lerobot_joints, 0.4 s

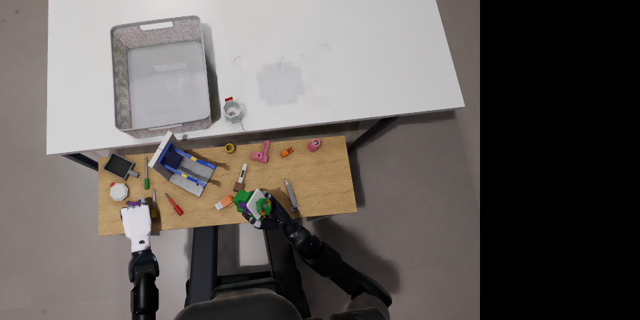R joints 0 -24 40 -20 15 -19 -13, 281 -41 166, -4 75 66, 96 -15 23, 17, tips -54 92 159, -59 132 171, -48 91 112, -66 101 104, -85 106 97. L joints 11 14 -6 -12 105 7 -4, 362 281 -46, 54 29 -79, 84 -25 48, 25, tips -5 95 162, -6 147 169, 13 109 112, 26 107 111, 47 108 113. Camera 208 -24 1061, 22 -3 -97, -16 -99 -1
{"right_j1.pos": 0.2, "right_j2.pos": -23.7, "right_j3.pos": 39.7, "right_j4.pos": -19.7, "right_j5.pos": 15.4, "right_j6.pos": -18.9, "right_j7.pos": -13.2, "right_grip.pos": 18, "right_thumb_x.pos": -54.0, "right_thumb_y.pos": 92.2, "right_thumb_z.pos": 158.7, "right_index_x.pos": -58.6, "right_index_y.pos": 131.5, "right_index_z.pos": 170.6, "right_middle_x.pos": -48.0, "right_middle_y.pos": 90.7, "right_middle_z.pos": 112.0, "right_ring_x.pos": -65.8, "right_ring_y.pos": 100.6, "right_ring_z.pos": 103.9, "right_little_x.pos": -84.5, "right_little_y.pos": 105.7, "right_little_z.pos": 96.6, "left_j1.pos": 10.7, "left_j2.pos": 14.1, "left_j3.pos": -5.8, "left_j4.pos": -12.4, "left_j5.pos": 104.6, "left_j6.pos": 7.0, "left_j7.pos": -3.7, "left_grip.pos": 27, "left_thumb_x.pos": -4.7, "left_thumb_y.pos": 95.5, "left_thumb_z.pos": 162.4, "left_index_x.pos": -5.7, "left_index_y.pos": 147.1, "left_index_z.pos": 169.4, "left_middle_x.pos": 12.7, "left_middle_y.pos": 109.1, "left_middle_z.pos": 112.4, "left_ring_x.pos": 26.4, "left_ring_y.pos": 106.5, "left_ring_z.pos": 111.1, "left_little_x.pos": 46.8, "left_little_y.pos": 108.4, "left_little_z.pos": 113.3}

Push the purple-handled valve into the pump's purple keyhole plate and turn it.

{"right_j1.pos": 0.2, "right_j2.pos": -23.7, "right_j3.pos": 39.7, "right_j4.pos": -19.7, "right_j5.pos": 15.4, "right_j6.pos": -18.9, "right_j7.pos": -13.2, "right_grip.pos": 0, "right_thumb_x.pos": -54.0, "right_thumb_y.pos": 92.3, "right_thumb_z.pos": 158.7, "right_index_x.pos": -58.5, "right_index_y.pos": 130.8, "right_index_z.pos": 170.3, "right_middle_x.pos": -48.0, "right_middle_y.pos": 90.7, "right_middle_z.pos": 111.9, "right_ring_x.pos": -65.8, "right_ring_y.pos": 100.6, "right_ring_z.pos": 103.9, "right_little_x.pos": -84.5, "right_little_y.pos": 105.7, "right_little_z.pos": 96.6, "left_j1.pos": 9.6, "left_j2.pos": 12.9, "left_j3.pos": -3.8, "left_j4.pos": -9.0, "left_j5.pos": 104.8, "left_j6.pos": 5.8, "left_j7.pos": -1.2, "left_grip.pos": 33, "left_thumb_x.pos": -4.7, "left_thumb_y.pos": 95.8, "left_thumb_z.pos": 162.3, "left_index_x.pos": -5.7, "left_index_y.pos": 146.7, "left_index_z.pos": 169.3, "left_middle_x.pos": 12.6, "left_middle_y.pos": 109.2, "left_middle_z.pos": 112.4, "left_ring_x.pos": 26.4, "left_ring_y.pos": 106.5, "left_ring_z.pos": 111.1, "left_little_x.pos": 46.8, "left_little_y.pos": 108.4, "left_little_z.pos": 113.3}
